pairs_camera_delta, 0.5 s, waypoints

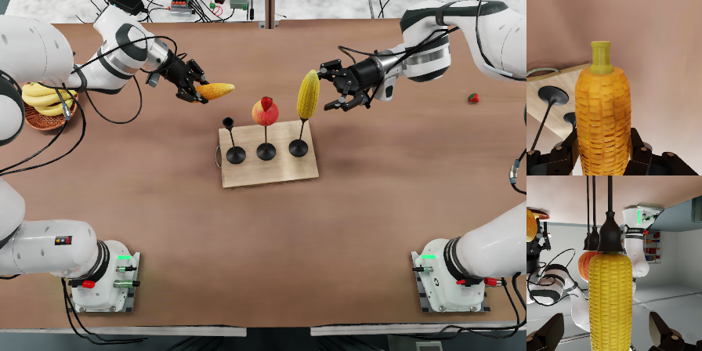R 142 -218 844, -92 39 -10, 40 86 -32, 89. L -187 -268 1032, 63 39 68, 17 -92 36, 53. Camera 1030, -2 -36 -93

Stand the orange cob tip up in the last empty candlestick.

R: position x=+23 y=-12 z=-14 rotation rx=-1.7 ry=-0.8 rz=-0.2 | L: position x=+16 y=+0 z=-81 rotation rx=-2.7 ry=+16.3 rz=-7.7 grip=-41
